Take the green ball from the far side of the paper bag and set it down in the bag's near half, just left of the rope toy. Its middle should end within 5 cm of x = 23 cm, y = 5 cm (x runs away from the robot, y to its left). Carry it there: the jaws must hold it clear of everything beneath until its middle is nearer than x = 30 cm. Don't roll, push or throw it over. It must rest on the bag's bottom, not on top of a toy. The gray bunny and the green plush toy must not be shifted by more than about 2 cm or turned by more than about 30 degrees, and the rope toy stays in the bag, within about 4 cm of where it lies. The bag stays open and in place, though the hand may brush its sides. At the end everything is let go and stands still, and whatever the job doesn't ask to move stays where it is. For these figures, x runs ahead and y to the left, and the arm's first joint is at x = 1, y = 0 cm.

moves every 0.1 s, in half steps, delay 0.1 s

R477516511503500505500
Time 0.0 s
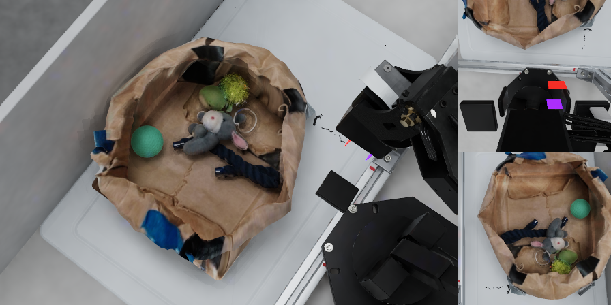C573 R534631291487599501443493418057

R454532522508498510500
R462530514504496507500
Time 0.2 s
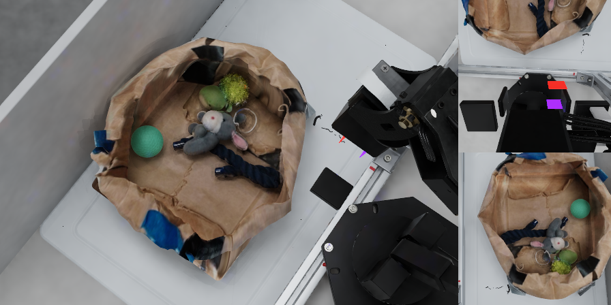C573 R530633293482598505443494418057

R462534512503496505500
R450540521506496510500
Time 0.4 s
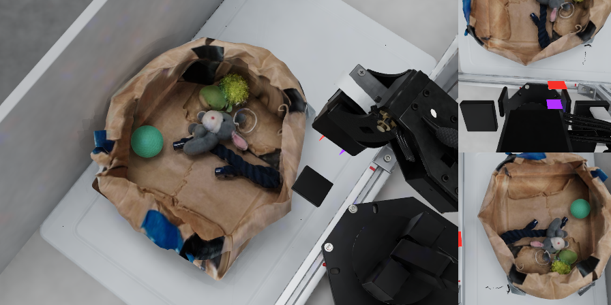C573 R526635294479597507444493418057

R444548520504494509500
R445548522506498510500
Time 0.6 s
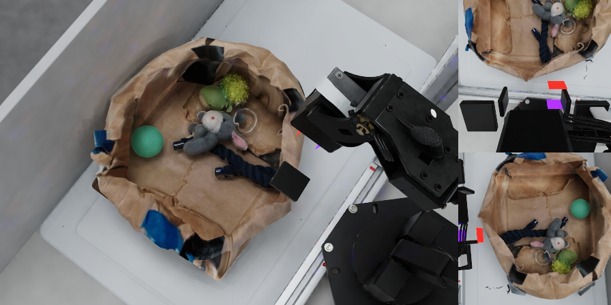C573 R521639297475596509446494416057

R448550521506496510500
R448550521506494508500
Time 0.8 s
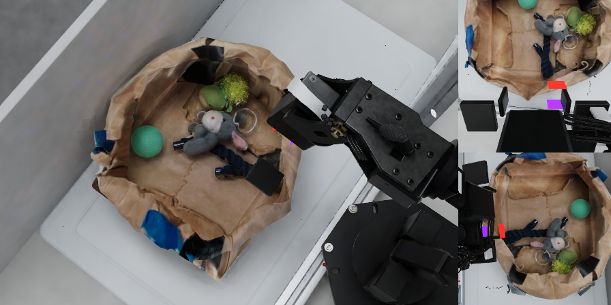C573 R515644299469595512447493416057

R449552523506498508500
R452552522506496508500
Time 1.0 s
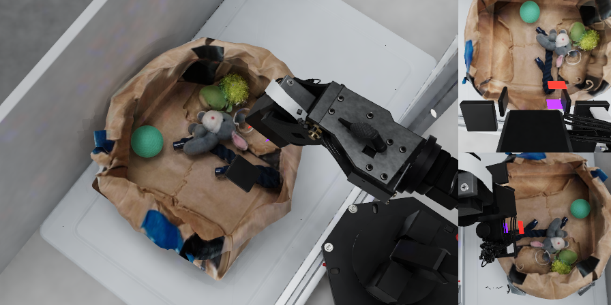C573 R509648301465593514447493415057

R452554522506496508500
R452552522508498508500
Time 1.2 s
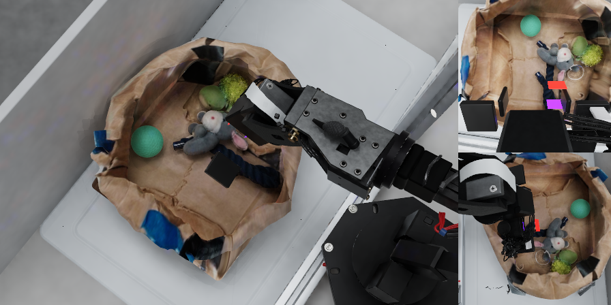C573 R504653304461590517448494415057

R454556522507498506500
R456556522507496506500
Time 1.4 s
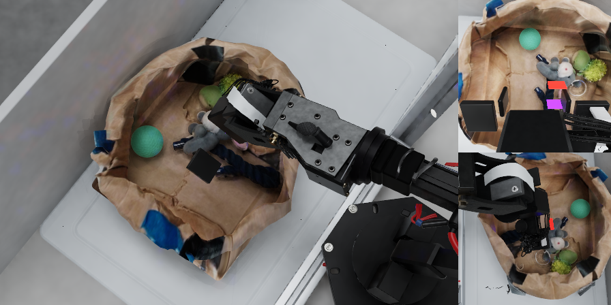C573 R499657306457588520449495414057

R462554520505496503500
R470548515502498500500
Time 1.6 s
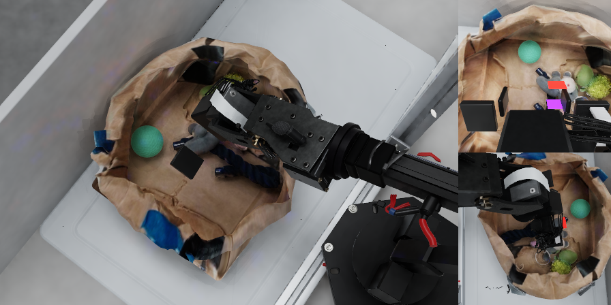C573 R495662309454586522450495414057

R476540513500498500500
R481534510
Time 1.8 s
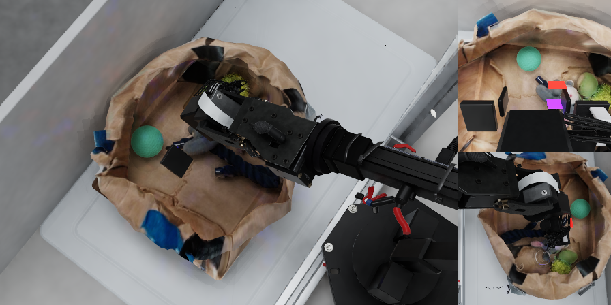C573 R492666310454586522450495414057

R488522507
R488516505
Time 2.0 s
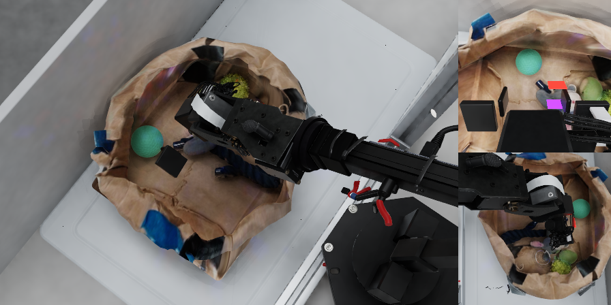C573 R491668310455587521450495413057

R488516507
R490516508
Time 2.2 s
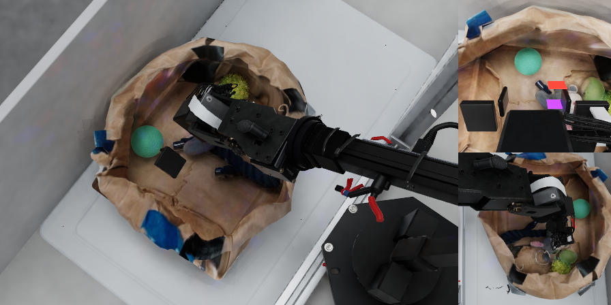C573 R491670311455587521450495413057

R488512507
R486510509
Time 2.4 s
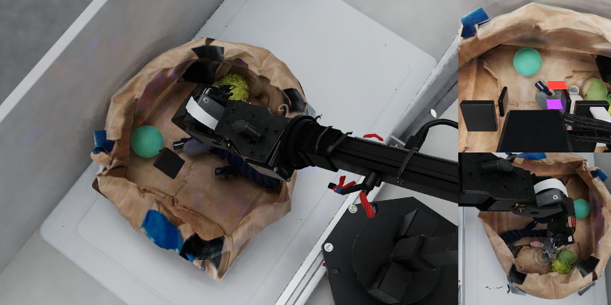C573 R490672311456587521450495413057

R486510509
R486510509
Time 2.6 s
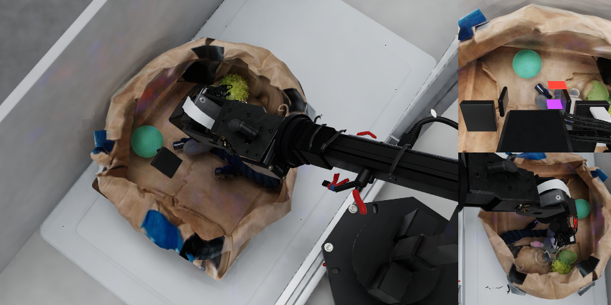C573 R489673312456587521450495414057

R490506506
R493500504
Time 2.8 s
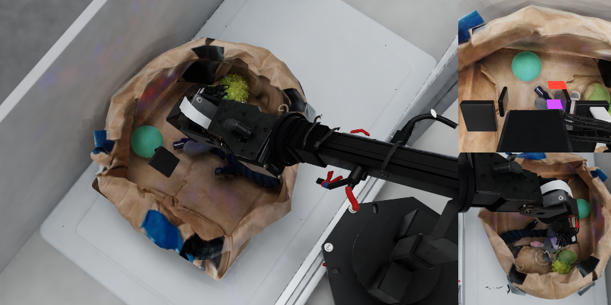C573 R489674312456587521450495414057

R493500503
R495498503
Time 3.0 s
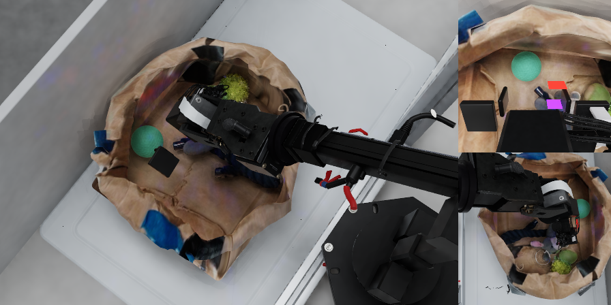C573 R488673312456587521450495414057

R495498505
R495498503
R493498503
R493498504
R495500505
R493498503
R495498505
R495500503
R495498503
R495498503
R495500503
R493498504
R495500503
R495498503
R495498503
R493498503
R493500503
R495500503
R495500503
R495500503
R497500503
R480514499
R464530496
R462542497
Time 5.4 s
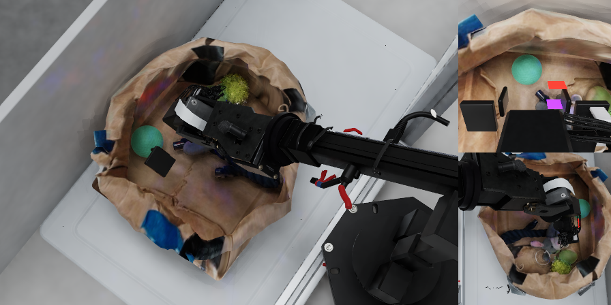C573 R486676312455587522449495414057

R467538502
R474532504
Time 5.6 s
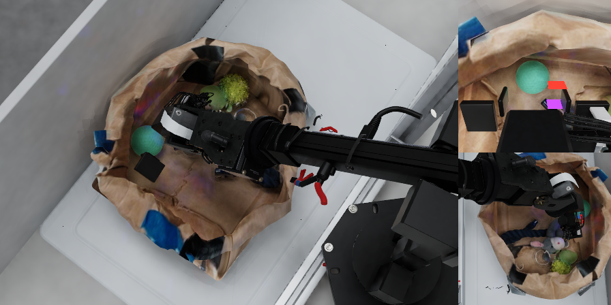C573 R483680312456587521449496414057

R485518503
R487514503
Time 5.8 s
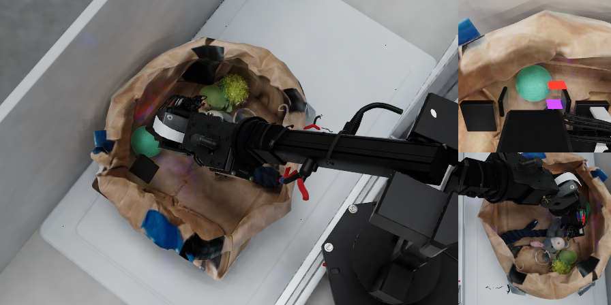C573 R482682312456587521450496414057

R482514506
R484516507
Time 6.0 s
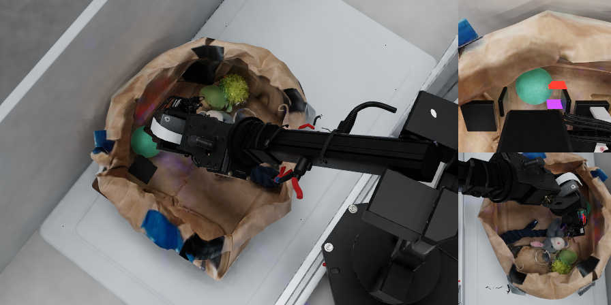C573 R480683312456587522449496414057

R485514505
R489510504
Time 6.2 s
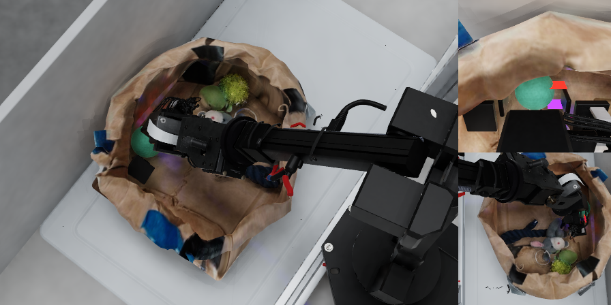C573 R480685313456587521450496414057

R489508504
R486510505
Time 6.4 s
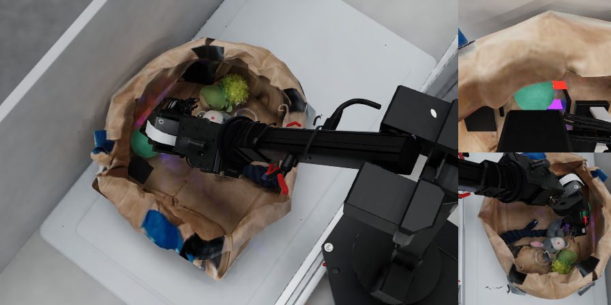C573 R479686313456587521450496414057

R485512505
R489508504501498502494
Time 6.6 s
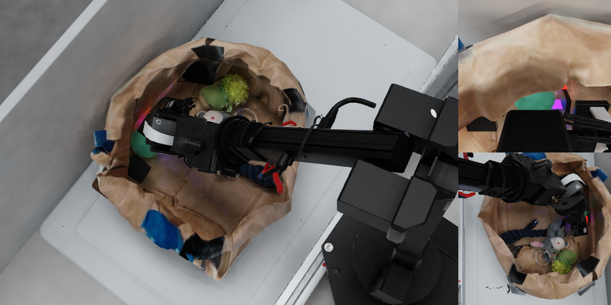C573 R478687313456587522450496414057

R491502502501498502494
R492498500501498502488
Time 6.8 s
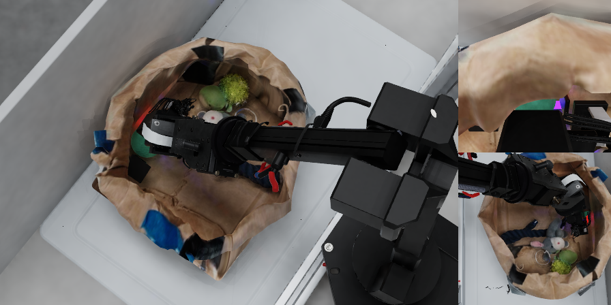C573 R478687314456587522450496414052

R496500501501500502488
R496500501501498502488
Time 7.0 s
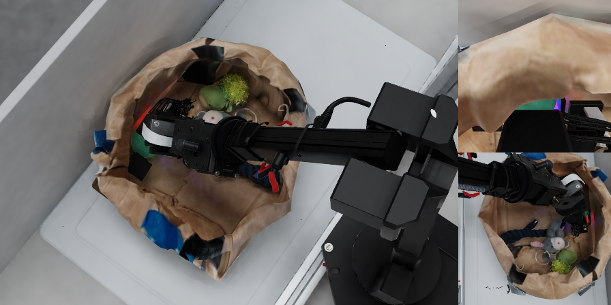C573 R478687314456587522449496414042

R494500501501498502488
R494502501500498502488
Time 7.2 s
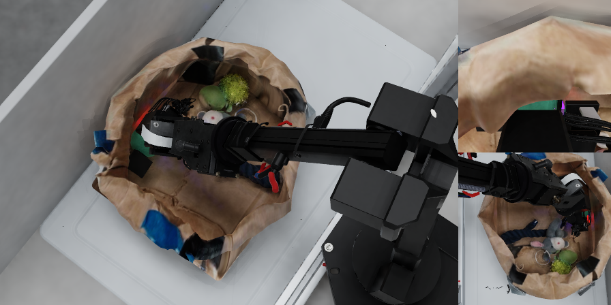C573 R478687314455587523449496414039

R496502499500498500488
R496500501502498500488
